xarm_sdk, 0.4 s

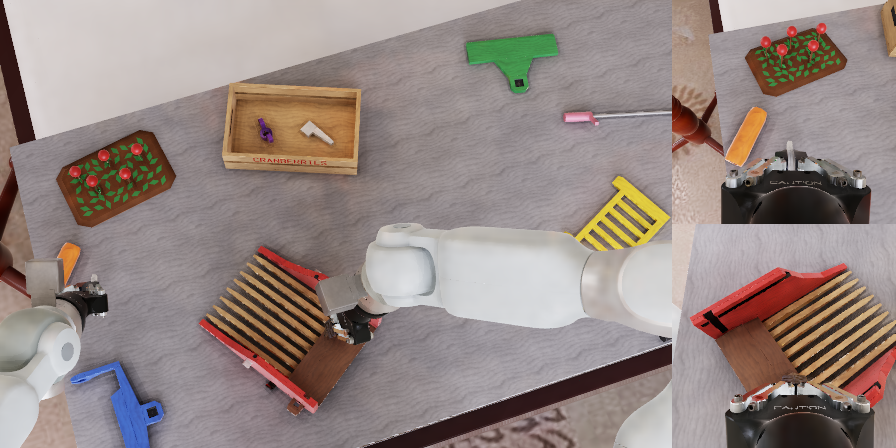R 444 -43 121, -2 35 -94, 100 7 1, 0. L 601 283 140, 49 -11 -86, -20 -98 0, 8. Camera 164 15 1458, 32 -8 -95, -25 -97 0
right.set_servo_cartesian([444.1, -43.5, 120.9, 179.6, -20.4, 94.1])
right.set_gripper_position(0)
left.set_servo_cartesian([601.4, 283.5, 139.9, 179.8, -30.2, -11.6])
left.set_gripper_position(68)

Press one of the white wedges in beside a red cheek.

right.set_servo_cartesian([444.0, -49.1, 154.5, 179.5, -21.7, 92.3])
right.set_gripper_position(1)
left.set_servo_cartesian([598.1, 241.7, 184.1, 168.8, -34.2, -4.8])
left.set_gripper_position(0)
